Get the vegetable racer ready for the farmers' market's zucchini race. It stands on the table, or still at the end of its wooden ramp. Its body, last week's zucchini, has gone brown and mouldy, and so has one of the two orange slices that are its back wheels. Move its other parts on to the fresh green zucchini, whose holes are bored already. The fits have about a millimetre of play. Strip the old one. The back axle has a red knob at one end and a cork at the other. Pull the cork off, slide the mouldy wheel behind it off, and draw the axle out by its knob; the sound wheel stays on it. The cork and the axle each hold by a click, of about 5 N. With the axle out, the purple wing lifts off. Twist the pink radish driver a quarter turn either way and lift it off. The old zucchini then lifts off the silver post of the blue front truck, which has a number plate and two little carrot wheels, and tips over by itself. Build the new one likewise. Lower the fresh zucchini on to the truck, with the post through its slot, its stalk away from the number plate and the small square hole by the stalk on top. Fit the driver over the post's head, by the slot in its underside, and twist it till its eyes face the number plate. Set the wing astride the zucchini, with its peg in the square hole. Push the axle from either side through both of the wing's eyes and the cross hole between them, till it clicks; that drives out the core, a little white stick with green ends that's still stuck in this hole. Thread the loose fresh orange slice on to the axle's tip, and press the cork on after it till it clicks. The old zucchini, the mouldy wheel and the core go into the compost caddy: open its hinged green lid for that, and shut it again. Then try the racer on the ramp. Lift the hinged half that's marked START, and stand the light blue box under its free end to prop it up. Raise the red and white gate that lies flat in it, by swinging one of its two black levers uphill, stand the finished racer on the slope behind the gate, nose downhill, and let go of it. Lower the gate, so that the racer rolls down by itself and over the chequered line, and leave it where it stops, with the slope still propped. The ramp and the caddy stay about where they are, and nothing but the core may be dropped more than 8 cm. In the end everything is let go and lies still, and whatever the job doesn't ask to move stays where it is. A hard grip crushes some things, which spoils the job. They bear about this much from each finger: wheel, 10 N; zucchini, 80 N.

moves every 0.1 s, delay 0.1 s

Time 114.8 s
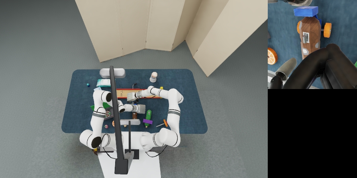C565 R493789351522592467403525506056e564689324 L501794326464593493593536506064e451675320

L497504500
hold
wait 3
R502507497 L497507500
R504515494 L494515499
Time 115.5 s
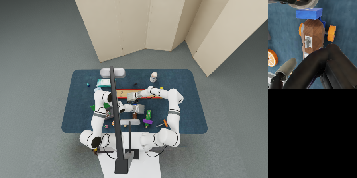C565 R493790351522592467403525506056e564690324 L500796327463593493592538507064e452677321

R505520493 L491520498
R505519492 L491519497
R504515494 L493515498
R503512496 L494512498
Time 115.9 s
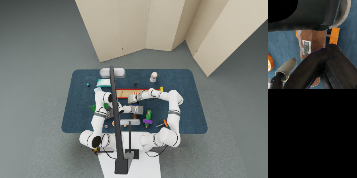C565 R495797348522592467403525505056e566695323 L497803326463593493592538507064e451683322

R501506499500501500464 L497507500500500500466
R501502501500501500464 L498503500500500500466
R501501501500501500488 L499500500500500500489
R501501501500501500488 L499500499500500500488
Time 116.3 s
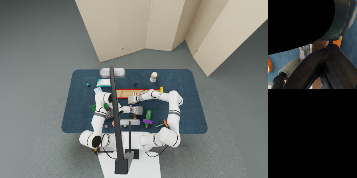C565 R495799348522592467403525506035e566697323 L496805326463593493592538507045e450685322

R501501501500501500488 L499501499500500500488
hold
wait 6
L500493498
L500486496
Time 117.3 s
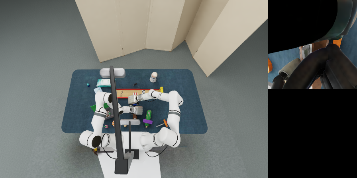C565 R495799348521592467403525506035e566697323 L496805326463593493592537507045e450684322

L500480496
L501478496
L501477496
L501478495
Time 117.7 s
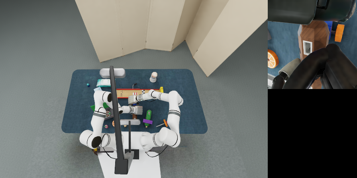C565 R495799348521592466403525507035e566697323 L495798325463593493592538507045e451677321

L501479495
L501480495
L500488497
L501495500
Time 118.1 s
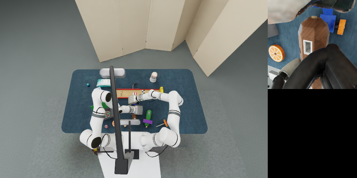C565 R496799348521592467403525507035e566697323 L495790323463592493592538507045e450670319

L501498501
hold
L501499501
L501499501
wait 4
L491490501499506500490
L481480501499512501490
R500501501496500500490 L476482490495518500490
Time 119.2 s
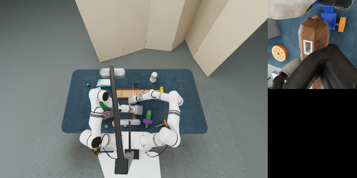C565 R496799348522592467403525507035e566697323 L492785323462592495593538499045e438671319

R500501501496500500490 L468488503498515502490
R499502503494499500490 L453490518502517504490
R498502500495499500490 L463491513500512502490
R498503502494500500490 L455492497493517502490
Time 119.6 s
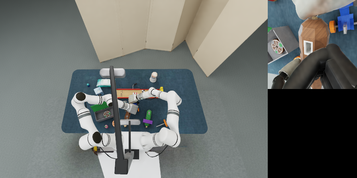C565 R496800349522590461403526505035e563699323 L480781326459591505589541478045e409681317

R498504500491500500490 L442492500494527503490
R499504503490500500490 L433495498492528503490
R498504502489499501490 L434498497492529503490
R498503500494499501490 L435503499493528504490
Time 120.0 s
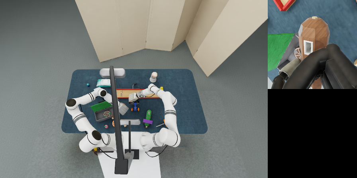C565 R496801351521584450403526503035e557703324 L456779328459590517571542443045e396690311

R497502497 L437506499493528503490
R497500497 L444512498494525503490
L451516498495522504490
L469522498496514503490
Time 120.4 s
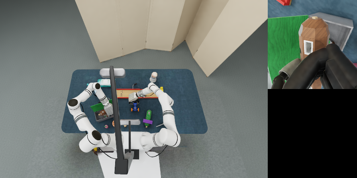C565 R496801350521582448403526501035e553706324 L432782329464590526541540418045e398694312

L483526498497507502490
L495524498499504500490
L498519497
L500511498
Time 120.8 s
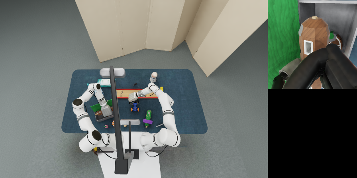C565 R496801350521582447403525501035e553706324 L425791329466590528531539413045e402699314

L499504498
L500501498499500500523
L500501498499500500523
L500501498499500500511
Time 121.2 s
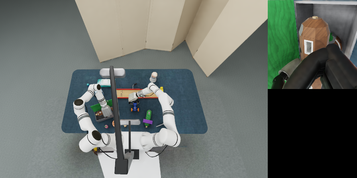C565 R496801350521582448403525501035e553706324 L425793329465590528532539413050e402701314

hold
hold
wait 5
L505487496
L510474492
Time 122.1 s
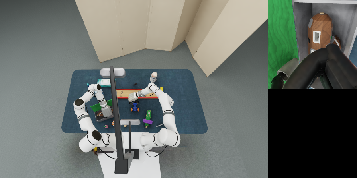C565 R496801350521582448403525501035e553706324 L425792328465590527531538413055e402700314

L531473492500494496500
L548478492500488494500
L561486494500485491500
L564493496500484491500
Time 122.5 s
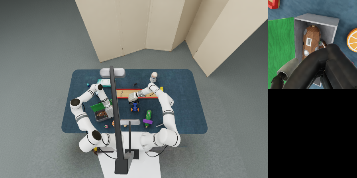C565 R496801350521582448403525501035e553706324 L440783324467592521543535417055e400696313

L566499496499483491500
L567501496499484490500
L567503497499484490500
L567504497499484491500
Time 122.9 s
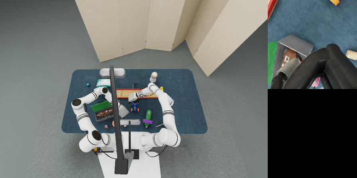C565 R496801350521582448403525501035e553706324 L466783322474596512566527430055e402699313

L566507498499484491500
L566509498500484491500
L565511497500483491500
L565512497499484491500
